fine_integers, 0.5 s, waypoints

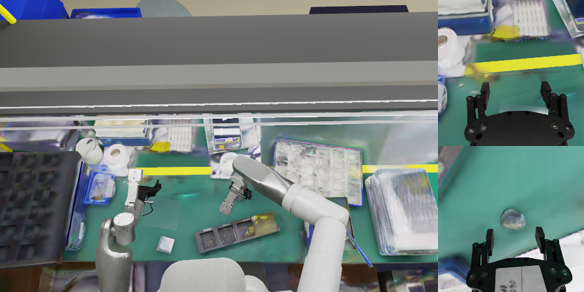R 441 -121 48, 0 0 -100, 57 82 0, 58. L 459 232 201, 79 -10 -60, -14 -99 -2, 70. Camera 49 -35 1315, 44 -1 -90, -7 -100 -2
44053,-12108,4836,-9303,-29989,-26,5803,45923,23172,20113,27649,-1998,13783,6980

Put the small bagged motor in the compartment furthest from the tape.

44100,-12338,1146,-9297,-30018,-50,4809,45923,23172,20113,27649,-1998,13783,6980
